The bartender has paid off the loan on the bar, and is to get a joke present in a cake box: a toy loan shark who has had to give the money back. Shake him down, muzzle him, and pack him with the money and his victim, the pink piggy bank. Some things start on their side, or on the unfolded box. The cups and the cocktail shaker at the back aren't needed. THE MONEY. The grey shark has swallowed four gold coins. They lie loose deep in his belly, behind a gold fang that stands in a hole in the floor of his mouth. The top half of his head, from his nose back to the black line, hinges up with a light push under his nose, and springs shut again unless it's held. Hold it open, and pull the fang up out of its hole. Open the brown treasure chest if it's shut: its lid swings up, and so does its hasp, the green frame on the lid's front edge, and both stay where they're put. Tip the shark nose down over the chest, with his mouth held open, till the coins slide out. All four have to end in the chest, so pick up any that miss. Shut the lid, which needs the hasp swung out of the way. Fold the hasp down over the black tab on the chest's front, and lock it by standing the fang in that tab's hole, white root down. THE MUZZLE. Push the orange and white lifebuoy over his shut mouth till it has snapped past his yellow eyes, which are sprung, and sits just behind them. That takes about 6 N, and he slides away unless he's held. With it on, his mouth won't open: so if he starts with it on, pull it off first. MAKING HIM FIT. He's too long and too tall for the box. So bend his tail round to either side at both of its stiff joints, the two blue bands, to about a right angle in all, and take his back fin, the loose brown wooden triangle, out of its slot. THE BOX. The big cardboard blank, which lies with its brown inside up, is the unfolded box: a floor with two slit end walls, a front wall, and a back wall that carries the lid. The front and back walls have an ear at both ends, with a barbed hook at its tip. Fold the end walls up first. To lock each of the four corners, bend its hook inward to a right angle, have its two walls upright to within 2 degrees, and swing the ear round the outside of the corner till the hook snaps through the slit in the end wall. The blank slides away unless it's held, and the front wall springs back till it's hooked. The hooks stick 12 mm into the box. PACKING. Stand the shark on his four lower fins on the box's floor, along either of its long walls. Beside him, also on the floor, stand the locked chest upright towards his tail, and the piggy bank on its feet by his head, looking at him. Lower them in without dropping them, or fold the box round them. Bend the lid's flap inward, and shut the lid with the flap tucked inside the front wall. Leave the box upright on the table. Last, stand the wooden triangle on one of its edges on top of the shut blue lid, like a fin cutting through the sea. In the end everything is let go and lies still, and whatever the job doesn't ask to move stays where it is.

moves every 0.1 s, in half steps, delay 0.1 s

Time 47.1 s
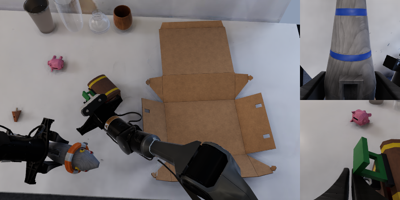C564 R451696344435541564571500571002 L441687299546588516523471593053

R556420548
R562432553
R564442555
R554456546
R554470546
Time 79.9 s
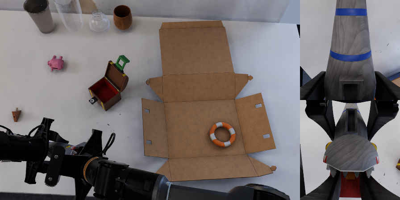C564 R456674291455582536522471593021 L441687299546588516523471593053

R504502502
R500506500
R498512498
R498512496
R494514500
R490514502
R486514503
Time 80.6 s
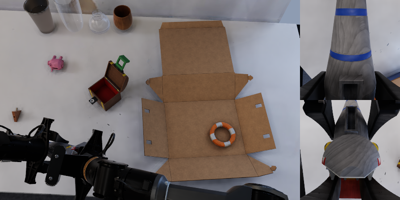C564 R456675291456582536522471593022 L441687299546588516523471593053

R486506503
R488498503
R490494500
R492494500
R492494500502500502478
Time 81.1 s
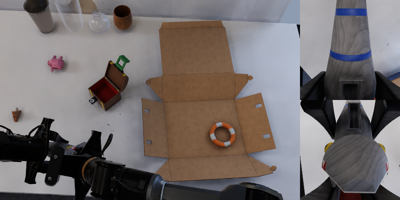C564 R455678291457583536522471593022 L441687299546588516523471593053

R492494500502500502478
R492496500502498502489
R492496500502498502489
R492496498502498502489
R492496498
R492496498
R492496498
R492496498
R494496498
R494496498
R494496498
R494496498
R494496500
R494496500
R494496500
R494496500
R494496500
R494496500
R494496500
R496496500
R496496500
R496496500
R496496498
R496496498
R496496500
R496496500
R496496500
R496496498
R496496498
R496496500
R496496500
R492486498
R488476497
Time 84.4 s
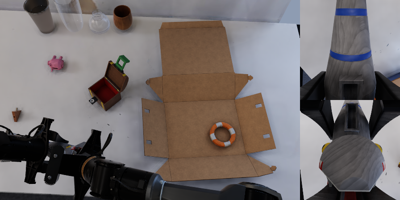C564 R455677292457583536522471593011 L440687299545588516523471593053

R486468495
R484462493
R484462493
R488464493502498502490
R500484490
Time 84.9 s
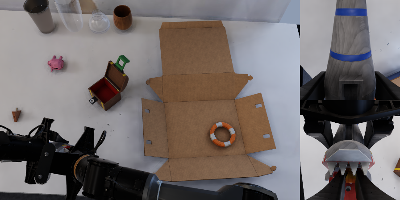C564 R451671292455581537523470593011 L441687298546587516523471593053

R504496492 L496502502
R502498492 L496502502
R502498494 L496502502
R527486483 L496502502
R553476474 L496502502
R575474467 L496502502
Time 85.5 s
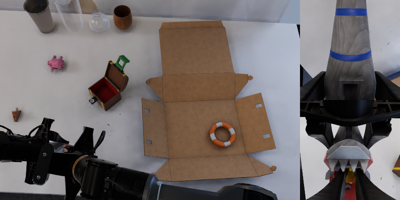C564 R452669291456582537522469593011 L441687298546587515523471593053

R585476468 L496502502
R567488479 L496502502
R569498483
R577502479
R567502481
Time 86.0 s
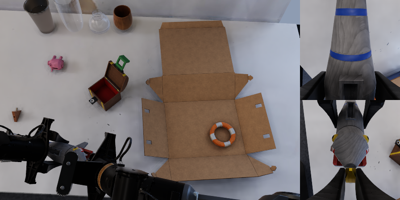C564 R466665285455581537521469593011 L441687299546587516523471593053

R542502488
R522502495
R514506497 L501496528506506506490
R512506497 L503492558511512514490
R512506497 L504486584517514517490
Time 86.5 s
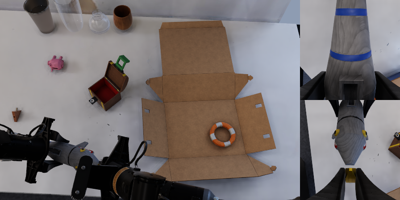C564 R472664284455581537521469593011 L441687300545588515526471592053

R510506498 L501484572515508515490
R512506497 L501484574515508515490
R512506497 L501482578513512517490
R510506498 L504480590515514521490
R510506498 L501482572513510517490
